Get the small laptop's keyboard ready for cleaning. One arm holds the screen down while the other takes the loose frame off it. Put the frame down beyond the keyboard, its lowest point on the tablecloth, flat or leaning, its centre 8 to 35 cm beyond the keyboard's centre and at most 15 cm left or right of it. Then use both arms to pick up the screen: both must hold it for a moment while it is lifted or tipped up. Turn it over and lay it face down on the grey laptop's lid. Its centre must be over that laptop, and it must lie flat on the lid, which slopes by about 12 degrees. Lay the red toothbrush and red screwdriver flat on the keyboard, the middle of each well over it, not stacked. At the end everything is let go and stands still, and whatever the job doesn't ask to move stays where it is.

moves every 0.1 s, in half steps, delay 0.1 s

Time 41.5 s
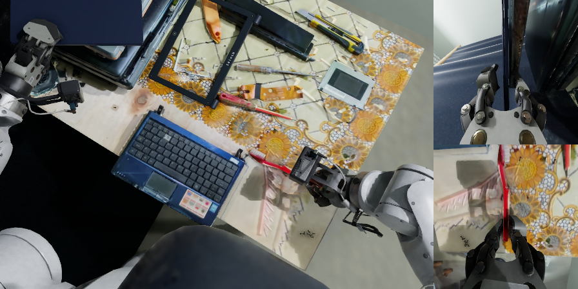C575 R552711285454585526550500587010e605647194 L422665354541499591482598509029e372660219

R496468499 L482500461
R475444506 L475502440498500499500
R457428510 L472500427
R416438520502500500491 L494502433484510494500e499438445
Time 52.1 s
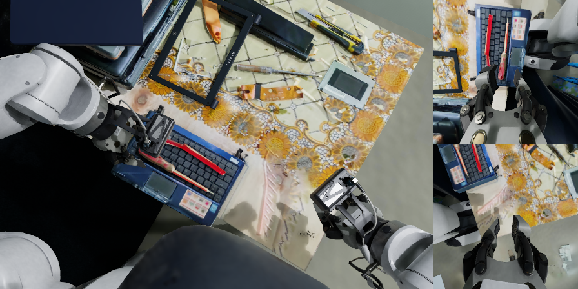C575 R551684272456574550575500566026e608644167 L469685293545587480461499408034e370627270

L500498502
L500496502
L500498502
hold
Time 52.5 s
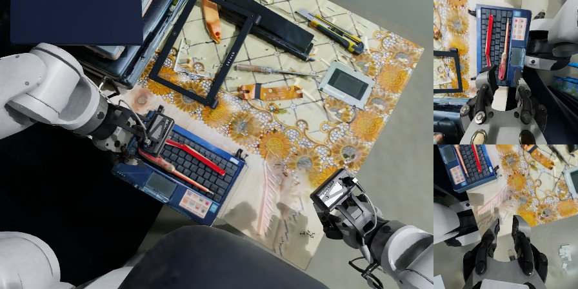C575 R551684272456574550575500566026e608644167 L469685294546587480461499408034e370627270

hold
hold
hold
hold
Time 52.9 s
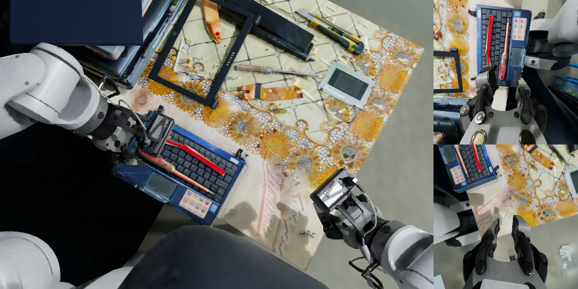C575 R551684272456574550575500566026e608644167 L469685294546587480461499408034e370627270

hold
hold
hold
hold
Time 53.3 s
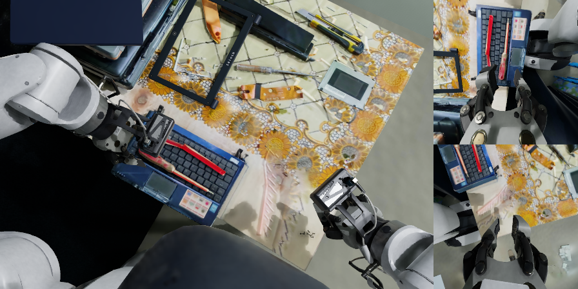C575 R551684272456574550575500566026e608644167 L469685294546587480461500408034e370627270

done
